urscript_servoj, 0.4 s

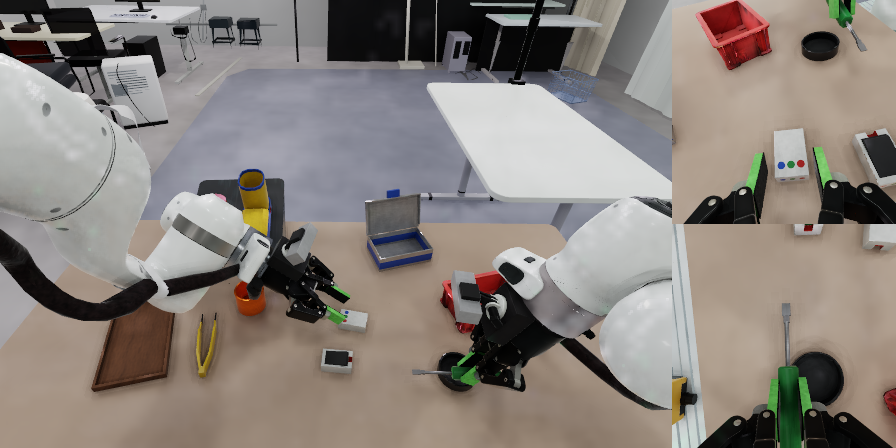R joints 58 -40 -39 -170 -9 149 -51, 298 -203 65, 4 37 -93, 99 -10 0, 19. L joints -49 17 25 -126 -83 118 139, 441 -1 43, -18 -83 -53, -98 22 0, 47. Camera -19 15 599, 79 -1 -61, -1 -100 1
servoj([1.0044, -0.6937, -0.6747, -2.9702, -0.1504, 2.5970, -0.8979]) # right
rq_move(200) # right
servoj([-0.8539, 0.2977, 0.4301, -2.1956, -1.4474, 2.0517, 2.4281]) # left
rq_move(119) # left

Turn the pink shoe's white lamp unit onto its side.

rq_move(255) # right
servoj([-0.8545, 0.3620, 0.4056, -2.1723, -1.4998, 2.0607, 2.4654]) # left
rq_move(237) # left
